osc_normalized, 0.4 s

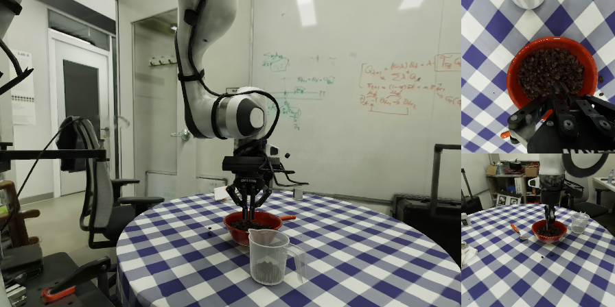R 555 7 63, 0 0 -100, -53 85 0, 8. Camera 30 -375 298, 76 65 -9, 65 -76 2

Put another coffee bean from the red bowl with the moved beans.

[-0.145, 0.311, 0.154, 0.000, -0.002, -0.029, 0.99]
